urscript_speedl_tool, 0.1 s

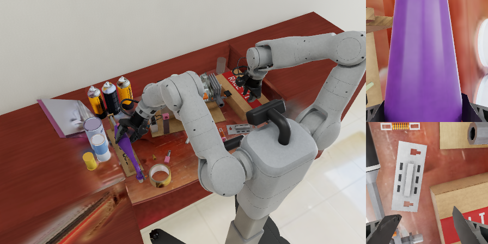R 286 960 962, -4 99 13, -25 -14 96, 50. L -263 1042 768, -59 70 -41, -66 -71 -26, 54. Camera 1178, 0 76 65, 100 0 0

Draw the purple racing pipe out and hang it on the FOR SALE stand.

speedl(in_tool([0.000, 0.000, 0.000, 0.00, 0.00, 0.00]), a=5) # right
rq_move(97) # right
speedl(in_tool([-0.004, -0.006, 0.005, 0.00, 0.00, 0.00]), a=5) # left
rq_move(215) # left
